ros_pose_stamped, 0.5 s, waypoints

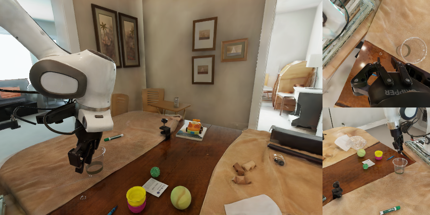R 300 39 130, -19 23 -95, 75 66 1, 42. Camera 204 -449 435, 63 73 -27, 75 -66 -1
pose: {position: {x: 0.3005, y: 0.0392, z: 0.1301}, orientation: {x: -0.409, y: -0.900, z: -0.067, w: 0.137}}
gripper: {position: 0.0420}

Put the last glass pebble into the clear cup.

pose: {position: {x: 0.2920, y: 0.0390, z: 0.0489}, orientation: {x: -0.484, y: -0.846, z: -0.111, w: 0.193}}
gripper: {position: 0.0416}
